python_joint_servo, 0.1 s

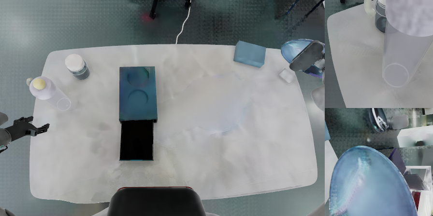R joints 37 55 -129 -59 -147 -37 163, 549 -639 276, 69 -56 -46, 36 -29 89, 7. L joints -3 -103 44 90 127 97 -126, 322 410 90, 50 -24 -83, -41 -91 2, 64. Camera 150 0 853, 29 -7 -95, -1 -100 7
right.servo_j([0.650, 0.953, -2.246, -1.026, -2.560, -0.653, 2.847])
right.gripper.move(0.007)
left.servo_j([-0.053, -1.797, 0.764, 1.571, 2.219, 1.695, -2.197])
left.gripper.move(0.064)

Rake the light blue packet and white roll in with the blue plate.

right.servo_j([0.637, 0.974, -2.238, -0.997, -2.614, -0.608, 2.875])
right.gripper.move(0.000)
